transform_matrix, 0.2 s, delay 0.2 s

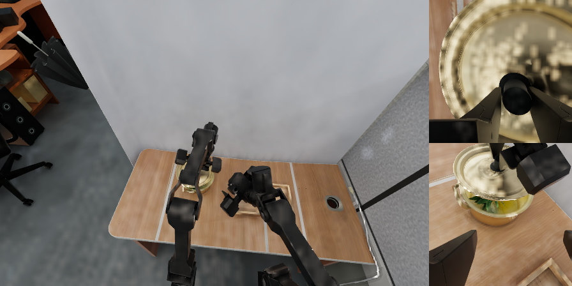R 284 20 198, 54 57 -61, 81 -56 18, 68. L 379 173 134, 8 29 -95, 4 -96 -29, 18. Camera -62 63 880, 62 4 -78, 10 -99 3
right matrix: 0.241 0.806 0.540 0.284 0.594 -0.563 0.575 0.020 0.768 0.182 -0.614 0.198; gripper: 0.068
left matrix: 0.996 0.037 0.076 0.379 0.013 -0.957 0.288 0.173 0.083 -0.286 -0.954 0.134; gripper: 0.018

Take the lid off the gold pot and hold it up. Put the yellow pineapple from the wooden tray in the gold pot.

right matrix: 0.214 0.809 0.547 0.280 0.597 -0.552 0.582 0.018 0.773 0.201 -0.602 0.197
left matrix: 0.997 0.027 0.076 0.384 0.004 -0.957 0.289 0.161 0.081 -0.288 -0.954 0.126; gripper: 0.000
